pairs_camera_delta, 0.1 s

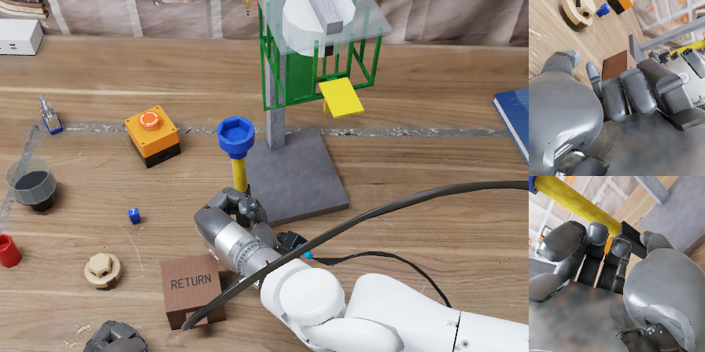R -33 40 962, 21 -64 74, 98 18 -12, 19, tips -45 -146 237, -46 -176 237, -11 -127 172, 11 -127 167, 23 -134 139. L -221 225 901, -30 -56 77, 95 -27 18, 12, tips -66 153 217, -67 175 219, -32 148 128, -13 150 125, 2 166 111. Camera 892, -2 -61 -80

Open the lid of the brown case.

R: position x=+28 y=+9 z=-8 rotation rx=+0.2 ry=-1.0 rz=-0.5 grip=-19 thumb thumb_x=+0 thumb_y=+1 thumb_z=+0 index index_x=+0 index_y=+0 index_z=+0 middle middle_x=+0 middle_y=+0 middle_z=+0 ring ring_x=+0 ring_y=+0 ring_z=+0 | L: position x=+23 y=+19 z=-9 rotation rx=-0.2 ry=+2.8 rz=+4.2 grip=-12 thumb thumb_x=+5 thumb_y=+6 thumb_z=-3 index index_x=+4 index_y=-8 index_z=-3 middle middle_x=+0 middle_y=+0 middle_z=+0
